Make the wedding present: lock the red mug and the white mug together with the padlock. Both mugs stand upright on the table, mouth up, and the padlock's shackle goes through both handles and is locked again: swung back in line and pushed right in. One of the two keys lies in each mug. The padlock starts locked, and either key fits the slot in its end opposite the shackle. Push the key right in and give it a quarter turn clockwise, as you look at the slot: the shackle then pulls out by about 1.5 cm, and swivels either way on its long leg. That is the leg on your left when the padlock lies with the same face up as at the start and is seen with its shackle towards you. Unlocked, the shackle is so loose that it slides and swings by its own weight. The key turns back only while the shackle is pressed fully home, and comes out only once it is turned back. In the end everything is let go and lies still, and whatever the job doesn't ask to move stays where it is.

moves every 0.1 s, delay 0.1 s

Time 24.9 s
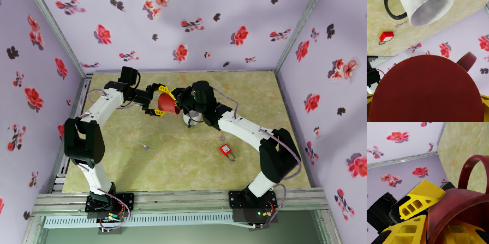C559 R485674386424531558516594471010 L482684382590543503518456588079

L501501504504501500490
L501501504504501500490
L501501504504500500490
L501501504504500500490
L501501504504500500490
L501501504504500500515
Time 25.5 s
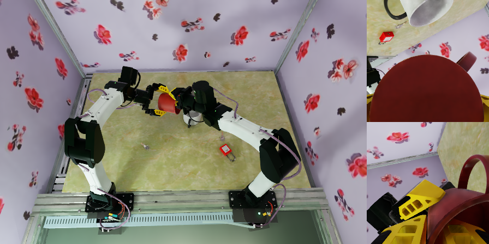C559 R485674387424531558516594471010 L482684382590543503518456588079

L501501504504500500515
L501501502501499500512
R498500498506496495490 L497504495489497500500
R496500496508495494490 L496506493484496500500
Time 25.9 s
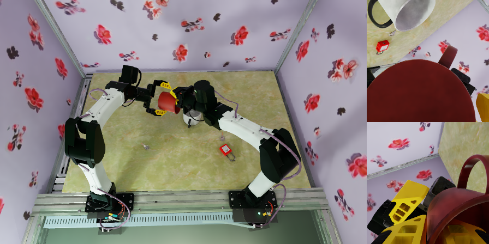C559 R486674388425530559508592463010 L483683385591542506522441578093

R496500495508495493490 L496506493484496500500
R496500495508495494490 L496507491483496501500
R497500496507495494490 L497507489482496501500
R498500497507496494490 L489503488483497501500
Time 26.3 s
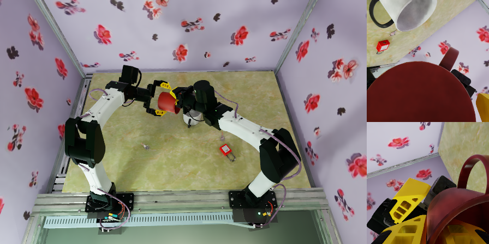C559 R485674387425530559509593464010 L483683385590542506521443580093

R500500499506498495490 L480499488484498501500
R501501501504499496490 L471494491489498501500
R505501504503501497490 L465488494496498501500
R507507504500503496490 L466491498504499504500
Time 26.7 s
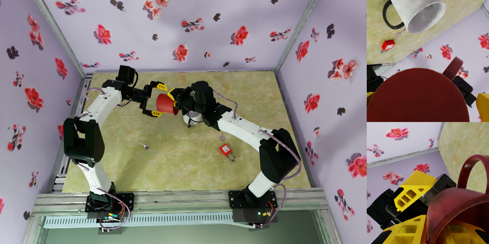C559 R483673385422530556514594469010 L478684384589545506521448583093

R509513503496503495490 L468495500511499507500
R516518496492505486490 L471499502517500511500
R523522491488507477490 L473501503522499514500
R530519485488507469490 L475502499522499515500
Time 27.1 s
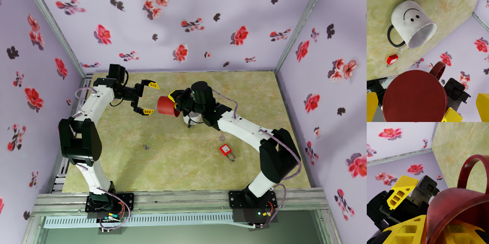C559 R484677384425537554521592466010 L468686388585551513525438575093

R535516480490507464490 L477501497522500514500
R541521473491504458490 L482497497517500511500
R547529469490502453490 L486497496513500508500
R548535469491499450490 L490496495508499505500
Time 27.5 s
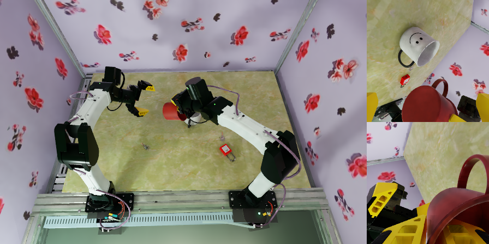C559 R489679379440562550547578459010 L463689389578558523535428560093

R548541472492497450490 L492494494504499502500
R545554475492494448490 L493491494
R544564477491493447490 L494489494
R540568481492491448490 L495489493
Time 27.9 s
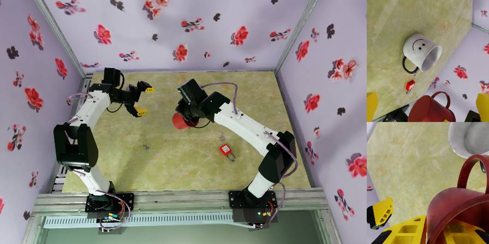C559 R496685370465583544576552462010 L462690389576559525539426556093

R536564484494490452490 L496490492
R530562490495490458490 L496490492
R524563494495490463490 L497491493
R520558500495494471490 L498495494498498499500
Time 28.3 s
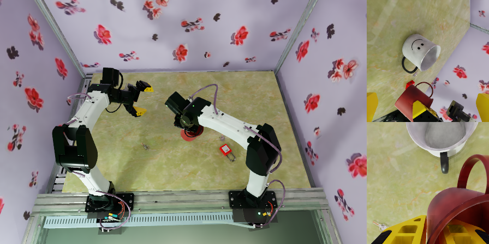C559 R500703365492593536594518473010 L461688389576559527538425554093

R517553504496497477490 L499500495496498499500
R516537505498500483490 L500503496496499500500
R515525505501501487490 L500503497497499500500
R515516504502502489490 L500502498
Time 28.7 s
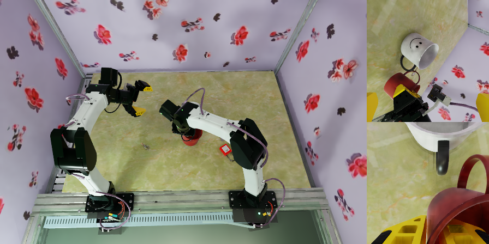C559 R500716365504595531598503479010 L461687388576559528537425555093

R516513503502502490490 L500502499
R517513502501503490490
R517513501501503490490
R517513501501503489490
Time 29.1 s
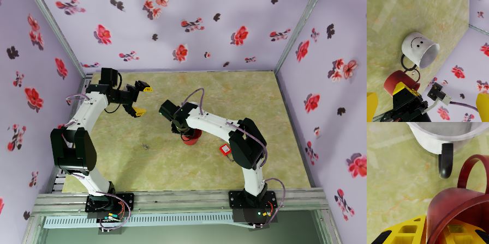C559 R499716366504595532598503479010 L461687388576559527537426556093

R517513501501503489490
R516513500500503490490
R513509499500502493490
R511505497499502495490
